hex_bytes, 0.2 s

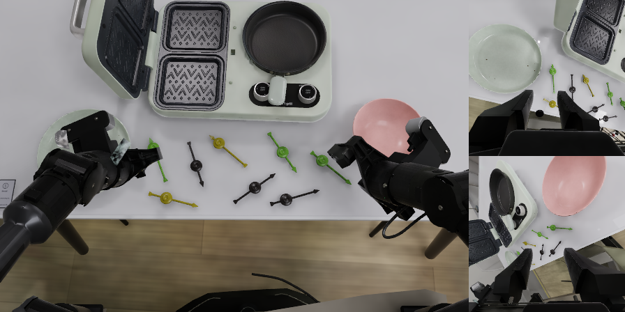R 161 721 238, -34 83 44, 61 56 -56, 56. L -216 752 258, 8 91 40, 96 -18 23, 38. Camera 857, -4 94 34, 100 4 0

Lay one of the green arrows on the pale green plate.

79075E8BF7297279446168108AE8E18B77207A498B
